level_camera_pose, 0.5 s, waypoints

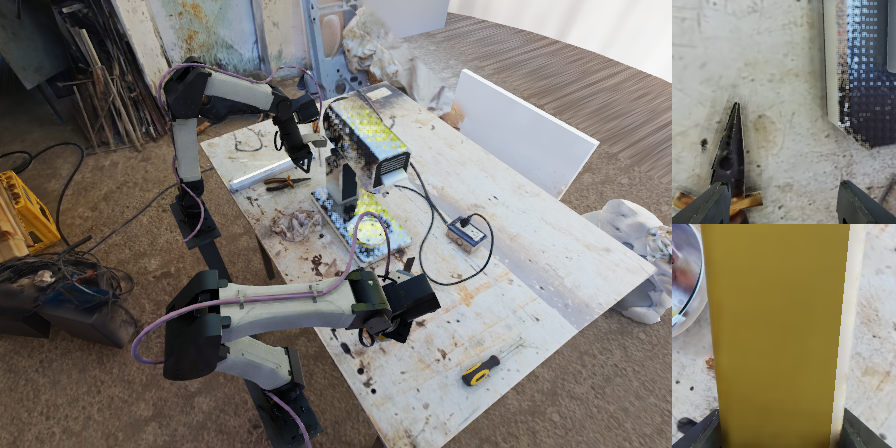R 114 693 323, 25 89 38, 89 -6 -44, 41. L -106 750 884, 25 97 -6, 41 -16 -90, 42. Camera 841, 0 76 65, 100 0 0
R529673331525589538589494456041 L474687471525597494541484410042

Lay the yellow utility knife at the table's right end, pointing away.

R526693310499600500554500416000 L466691475499600500524500403042
